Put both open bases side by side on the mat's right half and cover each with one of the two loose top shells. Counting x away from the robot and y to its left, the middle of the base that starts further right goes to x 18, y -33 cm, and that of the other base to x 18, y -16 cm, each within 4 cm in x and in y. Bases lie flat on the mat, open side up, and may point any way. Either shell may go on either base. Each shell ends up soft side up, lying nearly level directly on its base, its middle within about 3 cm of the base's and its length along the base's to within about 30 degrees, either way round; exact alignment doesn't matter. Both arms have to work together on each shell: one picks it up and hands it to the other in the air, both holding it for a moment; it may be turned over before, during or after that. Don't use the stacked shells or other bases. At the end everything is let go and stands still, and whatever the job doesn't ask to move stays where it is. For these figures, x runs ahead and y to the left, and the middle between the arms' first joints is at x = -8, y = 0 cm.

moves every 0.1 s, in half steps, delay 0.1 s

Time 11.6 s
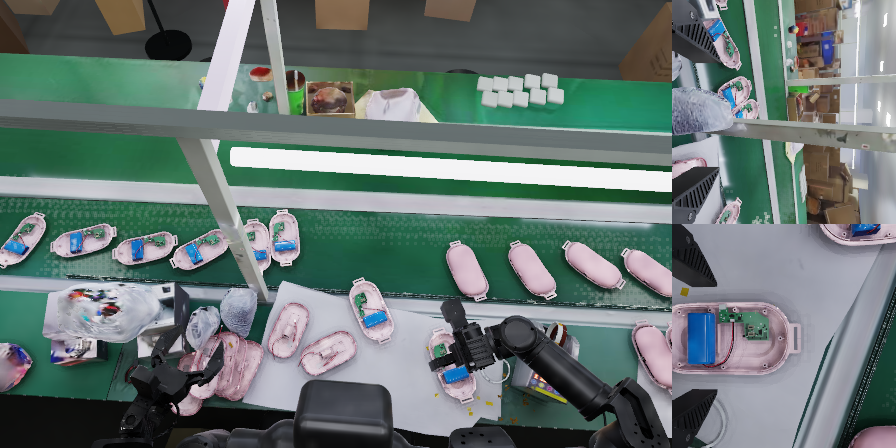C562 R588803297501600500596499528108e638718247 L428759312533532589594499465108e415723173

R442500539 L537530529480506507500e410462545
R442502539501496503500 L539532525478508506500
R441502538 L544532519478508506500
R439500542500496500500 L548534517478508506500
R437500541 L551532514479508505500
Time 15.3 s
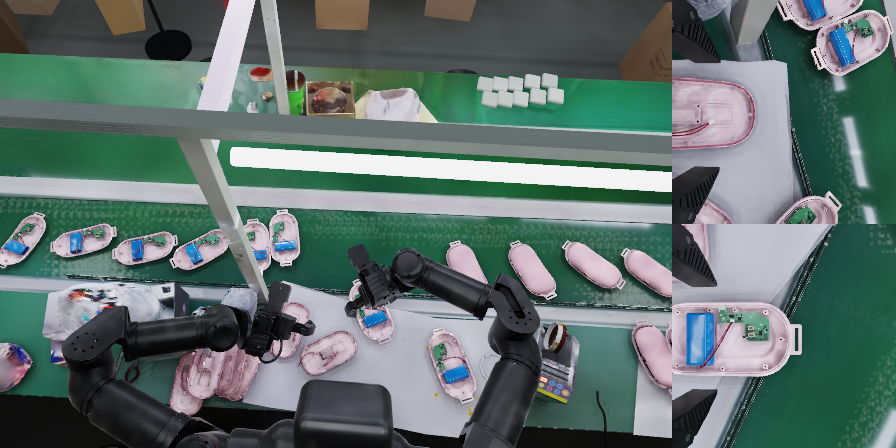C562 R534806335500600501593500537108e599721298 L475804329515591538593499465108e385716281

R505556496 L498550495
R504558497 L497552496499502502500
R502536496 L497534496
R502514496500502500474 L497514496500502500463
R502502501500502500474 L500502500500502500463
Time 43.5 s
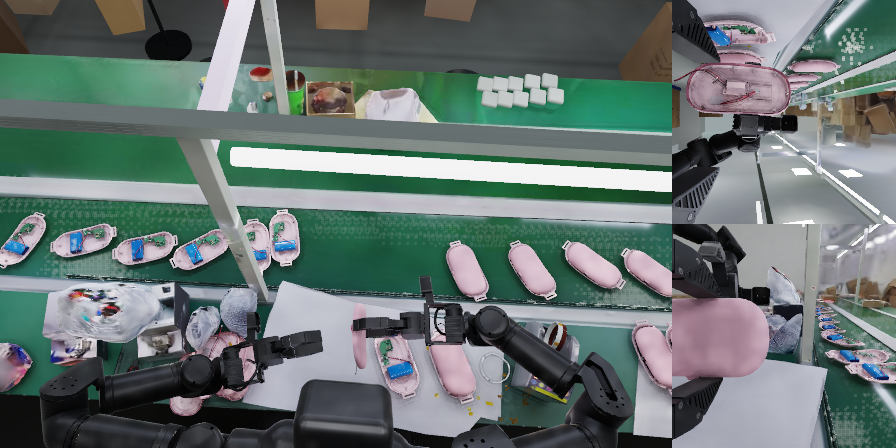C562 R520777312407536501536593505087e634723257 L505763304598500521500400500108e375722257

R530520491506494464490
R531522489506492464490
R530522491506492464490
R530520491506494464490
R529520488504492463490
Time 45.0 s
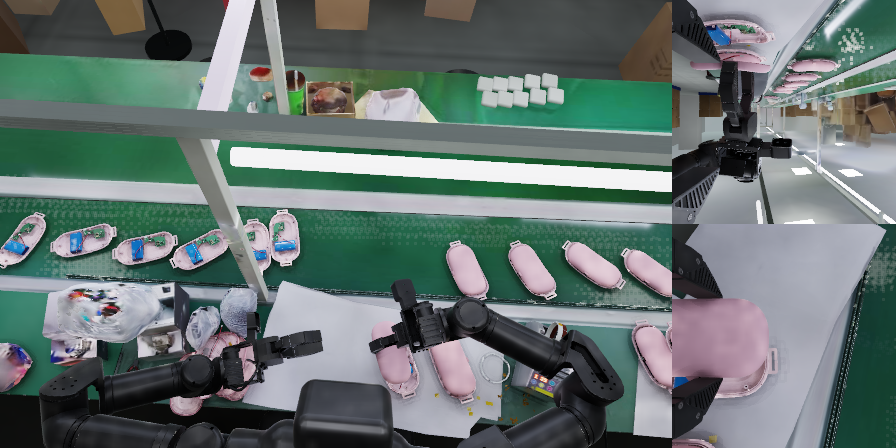C562 R544795305477597499594523523087e629721268 L505763304598500521500400500108e375722257

R515518490501494478490
R506510494500496487490
R506508494501498489490
R509508496501498489490
R507510495501498489490
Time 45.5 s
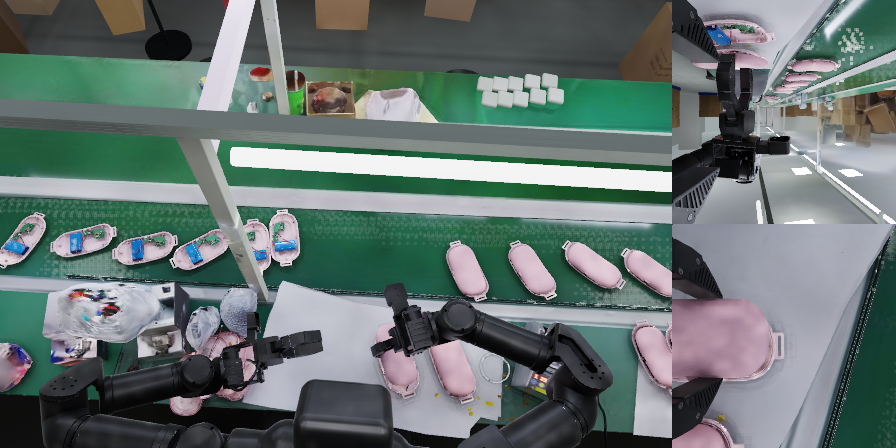C562 R547798303490600499596510526087e627722272 L505763304598500521500400500108e375722257

R508508498501498489490
R509508496501498489490e490484518
R509508496501498489490e492480519
R508506498501496489490
R504504500501498494490
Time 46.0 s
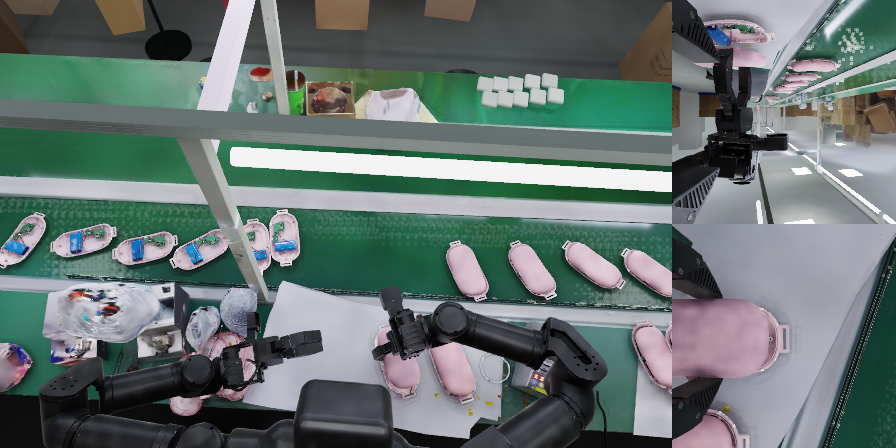C562 R550800302500600500596500528087e625720275 L505763304598500521500400500108e375722257

hold
hold
hold
R500510500
R500518500
R499536497
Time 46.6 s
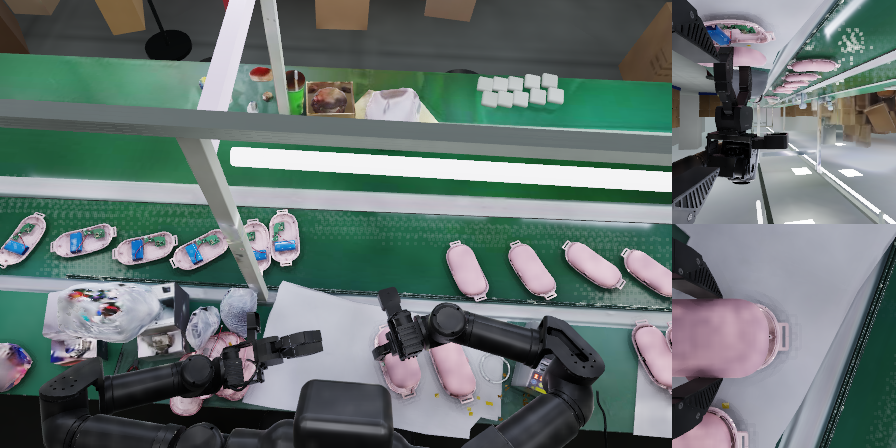C562 R550801302501600500596499528087e624721276 L505763304598500521500400500108e375722257

R499552497
R498548495e494506506
R499536493e494500506
R503516499500500500522
R500504500500500500522
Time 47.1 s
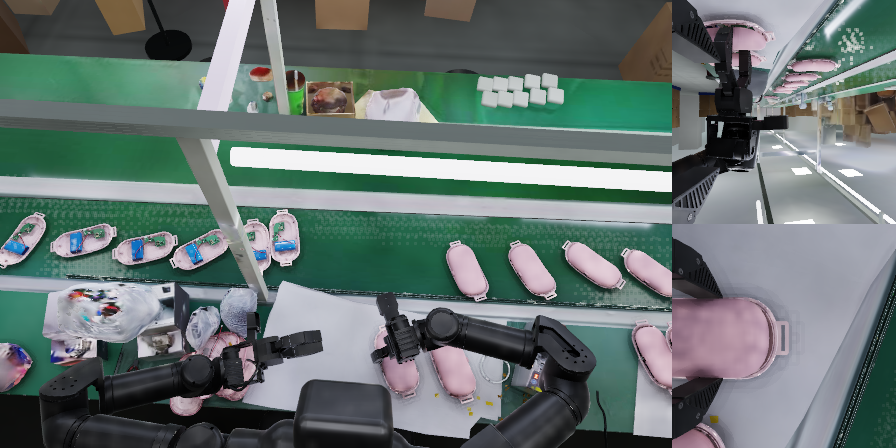C562 R550810302500600500596500528088e623723277 L505763304598500521500400500108e375722257

R500500500500500500519
R500500500500500500509
hold
hold
hold
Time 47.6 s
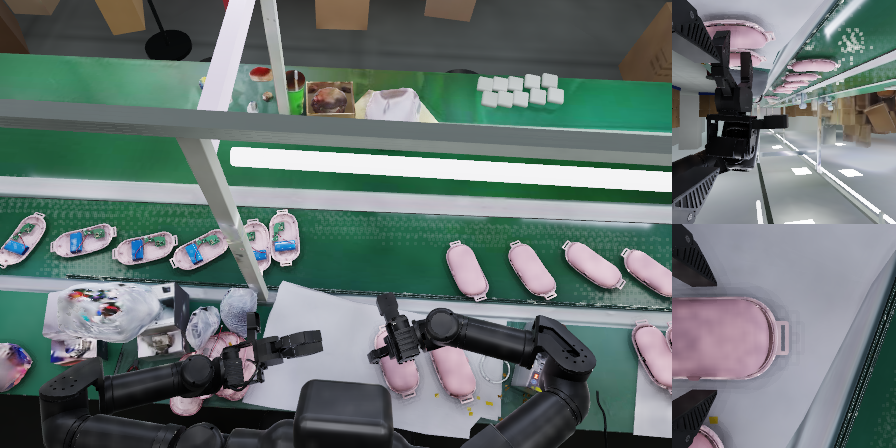C562 R550810302500600500596500528108e624722276 L505763304598500521500400500108e375722257

hold
R500486500
R500470500
R501436503
R501412503
R500442509
R500480509
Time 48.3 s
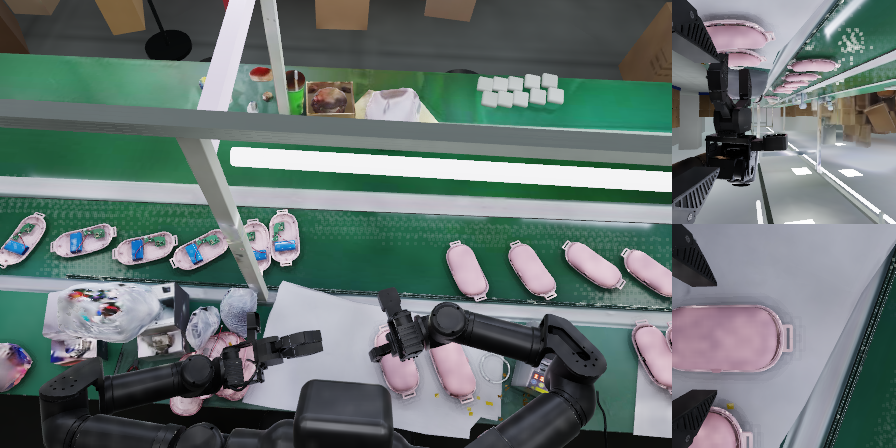C562 R549797302500600500596500528108e625718276 L505763304598500521500400500108e375722257

hold
hold
hold
hold
hold
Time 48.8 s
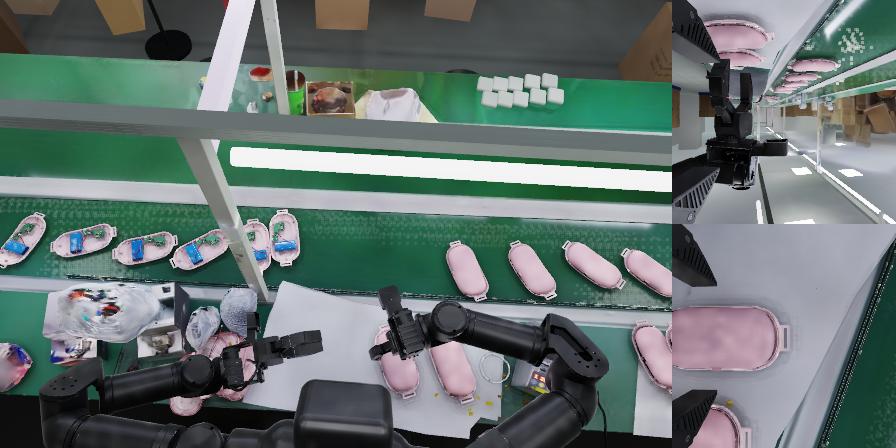C562 R550797302500600500596500528108e625717276 L505763304598500521500400500108e375722257

hold
hold
hold
hold
hold
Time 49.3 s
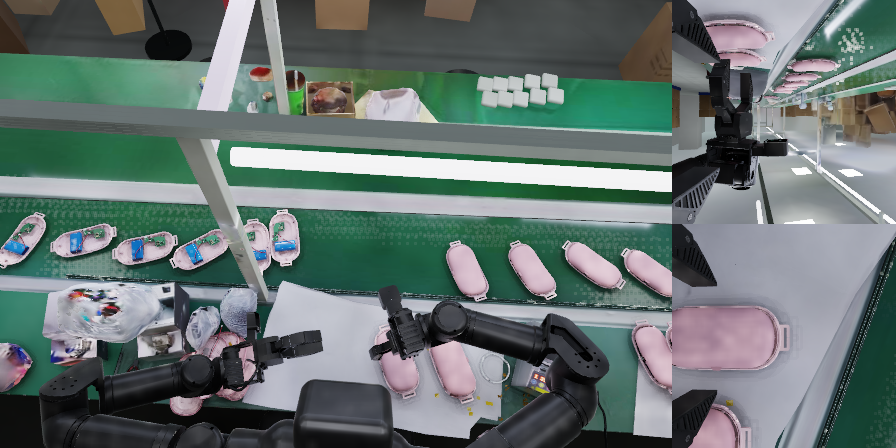C562 R550797302500600500596500528108e625717276 L505763304598500521500400500108e375722257

hold
hold
hold
hold
hold
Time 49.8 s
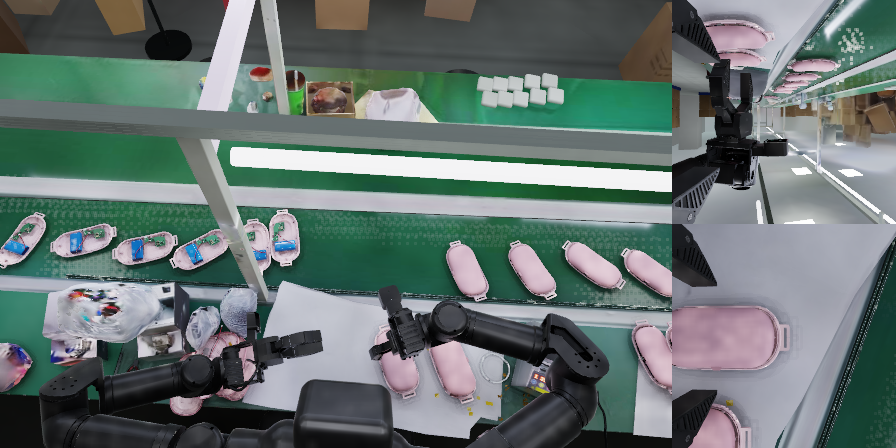C562 R550797302500600500596500528108e625717276 L505763304598500521500400500108e375722257

done
